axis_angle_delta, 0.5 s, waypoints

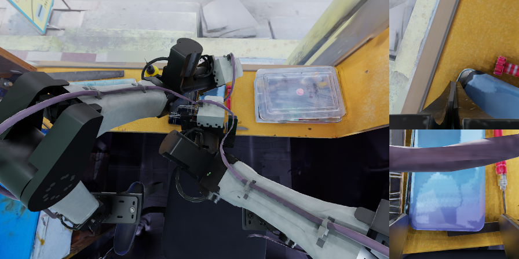R 249 -47 27, 84 -10 -54, -7 -99 8, 86. L 399 -70 27, 44 -75 -50, -89 -32 -32, 0. Camera 115 -21 570, 21 3 -98, 4 -100 -3

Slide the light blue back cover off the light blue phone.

right position: -0.2 -0.4 -0.3; rotation: -0.75 0.55 0.37 1.6; gripper: 8.7
left position: -1.0 0.1 0.0; rotation: -1.00 -0.04 -0.09 0.6
